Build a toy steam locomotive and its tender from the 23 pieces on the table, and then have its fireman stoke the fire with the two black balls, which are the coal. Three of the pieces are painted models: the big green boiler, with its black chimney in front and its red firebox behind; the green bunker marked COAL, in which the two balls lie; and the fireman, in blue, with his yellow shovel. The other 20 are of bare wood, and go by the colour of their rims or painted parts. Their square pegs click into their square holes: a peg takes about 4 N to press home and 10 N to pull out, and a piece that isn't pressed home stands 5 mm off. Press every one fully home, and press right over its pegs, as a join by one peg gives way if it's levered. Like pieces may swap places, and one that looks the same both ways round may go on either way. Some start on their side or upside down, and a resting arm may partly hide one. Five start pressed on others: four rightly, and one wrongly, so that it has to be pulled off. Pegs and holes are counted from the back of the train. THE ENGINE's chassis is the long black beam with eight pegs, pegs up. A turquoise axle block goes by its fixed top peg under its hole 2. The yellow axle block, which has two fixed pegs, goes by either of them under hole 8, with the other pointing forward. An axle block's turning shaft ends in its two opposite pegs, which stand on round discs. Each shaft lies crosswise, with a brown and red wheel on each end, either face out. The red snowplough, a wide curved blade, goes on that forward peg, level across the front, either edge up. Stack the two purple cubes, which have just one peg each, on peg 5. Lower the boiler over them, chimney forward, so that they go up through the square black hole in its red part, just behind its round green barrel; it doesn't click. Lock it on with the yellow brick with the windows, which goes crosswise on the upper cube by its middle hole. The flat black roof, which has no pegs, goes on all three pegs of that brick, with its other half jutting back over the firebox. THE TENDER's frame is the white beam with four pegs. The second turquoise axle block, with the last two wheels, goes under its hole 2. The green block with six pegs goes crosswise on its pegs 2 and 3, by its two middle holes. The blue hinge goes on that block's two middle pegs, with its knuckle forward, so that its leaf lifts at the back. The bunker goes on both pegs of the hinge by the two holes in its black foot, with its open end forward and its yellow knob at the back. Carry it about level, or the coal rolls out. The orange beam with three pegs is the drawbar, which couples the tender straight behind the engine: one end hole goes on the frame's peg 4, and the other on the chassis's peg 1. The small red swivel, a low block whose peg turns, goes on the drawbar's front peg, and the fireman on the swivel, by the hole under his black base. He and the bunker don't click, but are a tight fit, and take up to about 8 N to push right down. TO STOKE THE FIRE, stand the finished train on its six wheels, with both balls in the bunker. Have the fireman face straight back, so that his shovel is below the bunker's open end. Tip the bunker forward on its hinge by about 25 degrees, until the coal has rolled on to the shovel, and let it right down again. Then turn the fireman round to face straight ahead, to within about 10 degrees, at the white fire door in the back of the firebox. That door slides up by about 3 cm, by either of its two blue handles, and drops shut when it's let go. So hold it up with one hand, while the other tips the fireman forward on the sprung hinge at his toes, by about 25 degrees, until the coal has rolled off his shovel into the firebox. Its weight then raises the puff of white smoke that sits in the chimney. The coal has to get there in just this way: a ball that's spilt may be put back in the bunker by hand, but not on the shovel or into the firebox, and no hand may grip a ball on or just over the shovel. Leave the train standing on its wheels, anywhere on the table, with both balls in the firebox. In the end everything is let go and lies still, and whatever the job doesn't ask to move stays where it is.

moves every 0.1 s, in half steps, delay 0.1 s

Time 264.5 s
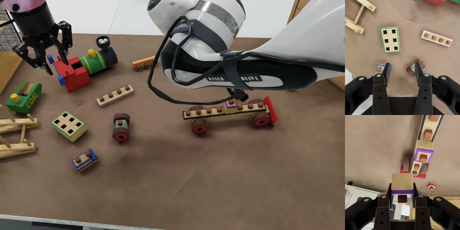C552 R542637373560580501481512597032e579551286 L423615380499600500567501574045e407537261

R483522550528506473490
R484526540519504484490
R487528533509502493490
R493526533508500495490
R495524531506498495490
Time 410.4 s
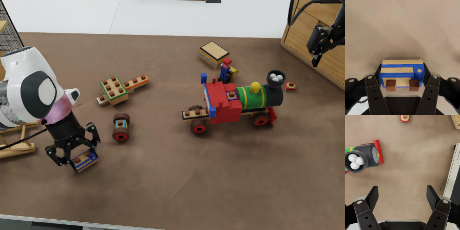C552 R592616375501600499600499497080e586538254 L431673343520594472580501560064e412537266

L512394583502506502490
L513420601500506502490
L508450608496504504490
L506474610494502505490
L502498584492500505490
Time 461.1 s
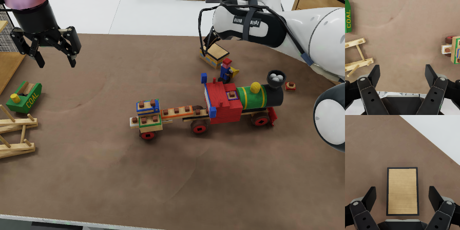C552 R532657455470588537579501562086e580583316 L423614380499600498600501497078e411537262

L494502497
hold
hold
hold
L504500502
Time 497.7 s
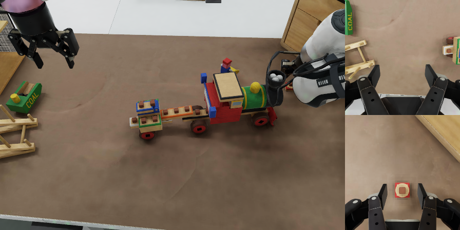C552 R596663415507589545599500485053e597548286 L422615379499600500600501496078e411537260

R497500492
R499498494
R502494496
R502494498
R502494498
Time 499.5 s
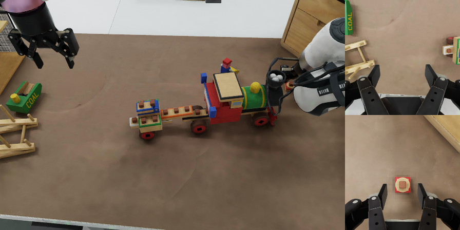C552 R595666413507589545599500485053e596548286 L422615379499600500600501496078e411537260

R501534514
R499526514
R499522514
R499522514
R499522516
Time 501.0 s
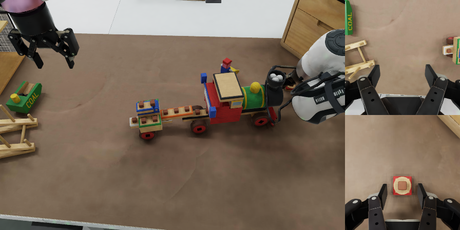C552 R595673413506589546599501486053e596551291 L422615379499600500600501496078e411537260

R501498510
R501496506
hold
hold
hold
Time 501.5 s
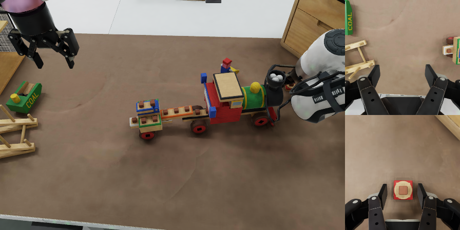C552 R595673415506588546599501486053e596552292 L422615379499600500600501496078e411537260

hold
R502502496
R502502496
R502502496500500500460
R502502496500500500460
R502502496500500500460
R500502496500500500464
R500502496500500500470
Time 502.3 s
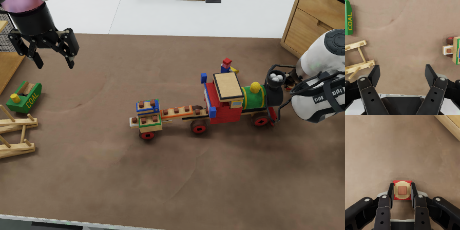C552 R596673415506588546599501486030e596552292 L422615379499600500600501496078e411537260

R500502496500500500470
R500502496500500500470
R500502496
R500502496
R500502496
R500502496
R500502496
R500502496
R500502496
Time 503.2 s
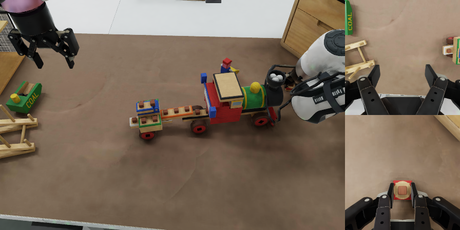C552 R596673415506588547599500485030e596552291 L422615379499600500600501496078e411537260

R500502496
R500502496
R500502496
R500502496
R500502496
R500502496
R500502496
R500502496
R500502496
R500502496
R500462496
R500420496
R491378495496508500490
R484338495496516502490
R467320491494526505490
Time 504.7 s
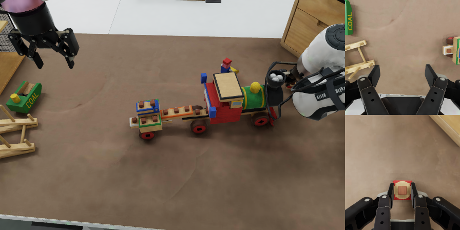C552 R595667413508589545599500484030e596549288 L422615379499600500600501496078e411537260

R468358497496522504490
R455366494497528506490
R439378490497534506490
R422374487495540507490
R402372483494542505490
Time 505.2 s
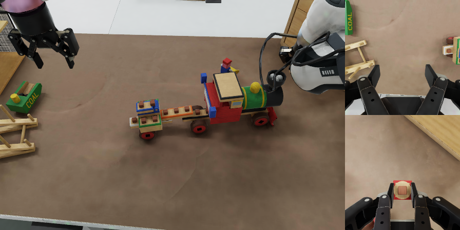C552 R589645408514591540595500467030e594542274 L422615379499600500600501496078e411537260

R390372478496542504490
R396392480498540502490
R404410483500536500490
R414426486500532500490
R442444499500522500490
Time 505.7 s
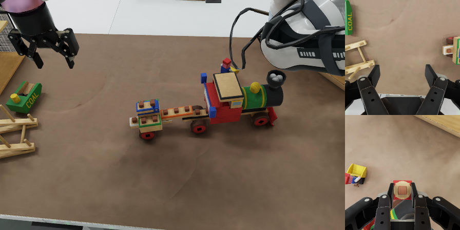C552 R570629400521592532584500445030e591540268 L422615379499600500600501496078e411537260

R440450500500522500490
R433452496500524500490
R417452492500526500490
R428460501502518500490
R422466501502520500490
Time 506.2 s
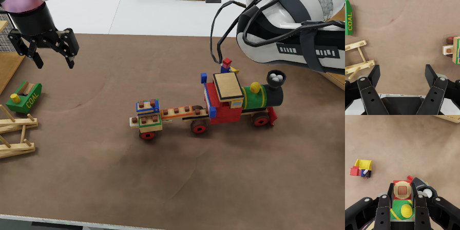C552 R559624394526592528575499434030e588541268 L422615379499600500600501496078e411537260

R420470499502522500490
R407470495500526498490
R424472503500520500490
R418478502500520500490
R416482500500524500490
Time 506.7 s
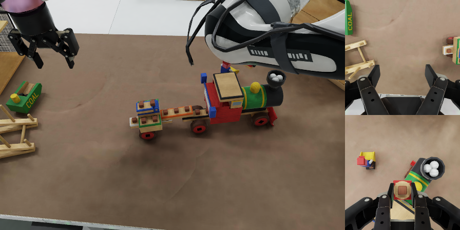C552 R547622389531592524565498424030e584542270 L422615379499600500600501496078e411537260

R405484493500528498490
R420484499500520500490
R416490500502520500490
R413496498502524500490
R405502491502528498490
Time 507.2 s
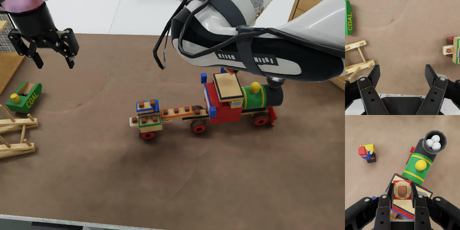C552 R535622385536591520554497416030e579545274 L422615379499600500600501496078e411537260

R419498497500520500490
R415506498500522500490
R415514498502526498490
R411520492502532498490
R405534491502534496490
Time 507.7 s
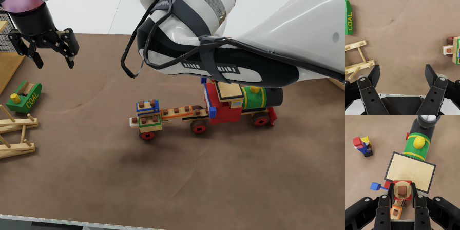C552 R523626380541590516540497408030e571549279 L422615379499600500600501496078e411537260

R405546491502536496490
R415546496502534498490
R432554502502530498490
R447552509502524500490
R457548510502520500490
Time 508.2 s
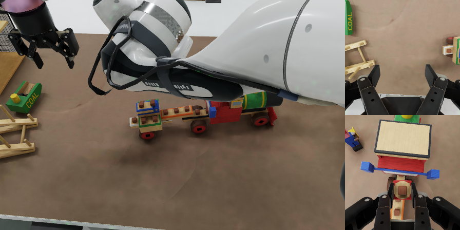C552 R511637375548587509521499402030e561558286 L422615379499600500600501496078e411537260

R465538511500516502490
R469526509500512502490
R473518509498508502490
R475512508498506504490
R477508510498504504490
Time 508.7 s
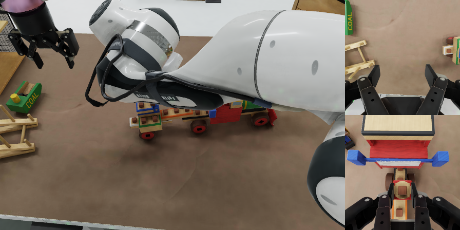C552 R509646375551586507513500401030e557563289 L422615379499600500600501496078e411537260

R479508510497502506490
R477508510497500506490
R477510510499500506490
R475512512499500506490
R475508512499500508490
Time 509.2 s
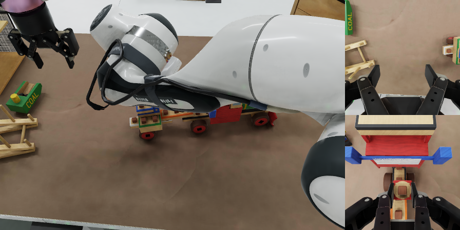C552 R509649375552585506512500401030e556565290 L422615379499600500600501496078e411537260

R475502512499500508490
R475498514499500508490
R475496514499500508490
R475496514499500508490
R475496514499500508490
R477498512499500508490
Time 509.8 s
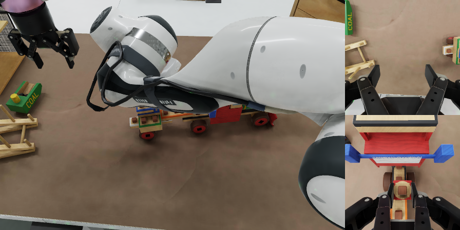C552 R508650375552585506511500401030e555565291 L422615379499600500600501496078e411537260

R481500508499500506490
R486500501497500506490
R492500499
R496500496
hold
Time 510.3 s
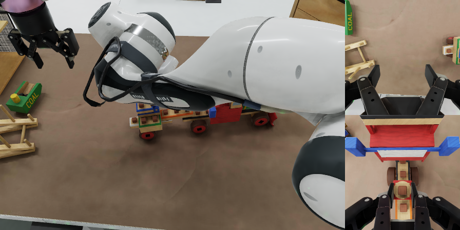C552 R505650376549587505511500401030e555567292 L422615379499600500600501496078e411537260

R504500498
R506500499
R506500499
R504500498
R504500498
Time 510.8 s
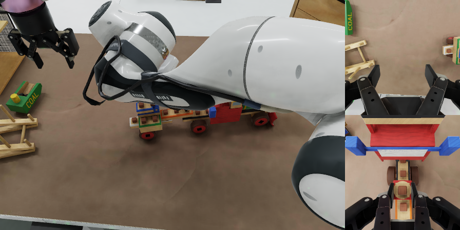C552 R505650376549587505511499401030e555567292 L422615379499600500600501496078e411537260

R504500498
R504500498
R504500498
R502500498
R500502498500500498490
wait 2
R500504498
R500504498
R500504498
hold
R500502498
R500504498
R500504498
R500504500
R500506500
R500506502
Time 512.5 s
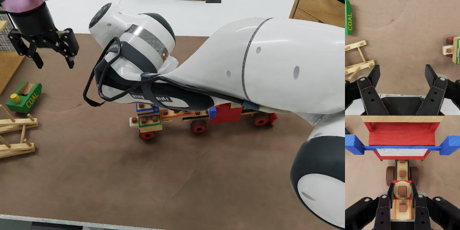C552 R505651376549587505511499401030e554567292 L422615379499600500600501496078e411537260

R500504502
R500504502
hold
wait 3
R498520500503500506490
R496534498501500512490
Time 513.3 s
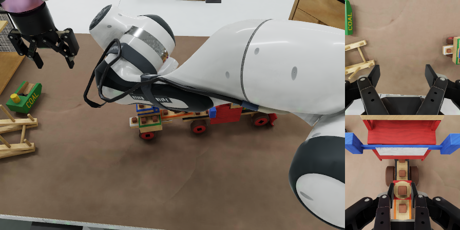C552 R505652376550587504511498401030e554568292 L422615379499600500600501496078e411537260

R494540499501500514490
R494542497501502514490
R494538497499502514490
R494544497499502514490
R494544497499502512490
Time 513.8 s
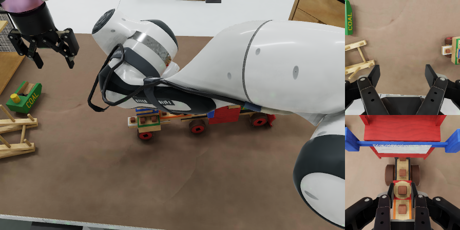C552 R505654376547588506512500401030e555567292 L422615379499600500600501496078e411537260

R496542496499502510490
R496542496499502510490
R496542496497504508490
R502528498499504506490
R506514497498504502490
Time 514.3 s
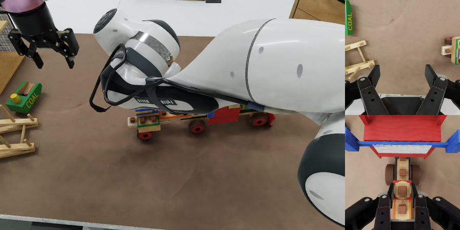C552 R504654376546589506513500401030e556566291 L422615379499600500600501496078e411537260

R506514497
R506516497
R506516497
R506516497
R506516497
R506516497
R506514497
R506516497
R506514497
R506514497
R506514497
R506514497
R506516497
R504506500498502500490
R502498500500500500490
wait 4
R502498500500500500514
R502498500500500500514
R502498500500500500514
R500498500500500500509
hold
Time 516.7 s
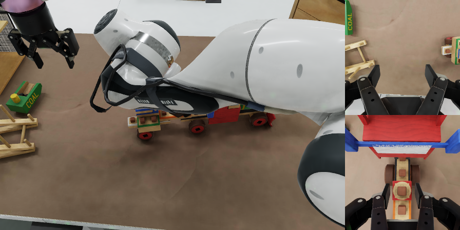C552 R505655376546589506513500401044e556566291 L422615379499600500600501496078e411537260

R498496500
R498496500
R498496500
R498496500
R498496500
R498496500
R498496502
R500496502
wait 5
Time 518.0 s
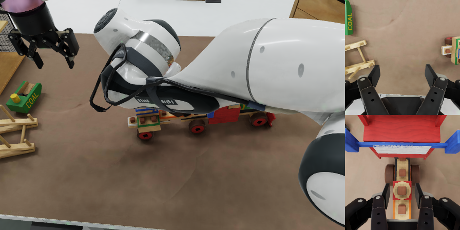C552 R505654376546589506513500401044e556565291 L422615379499600500600501496078e411537260

hold
R500462500
R500424500
R511386513498490502500
R522364524494480505500
R543372548493472507500
R560388567491466507500
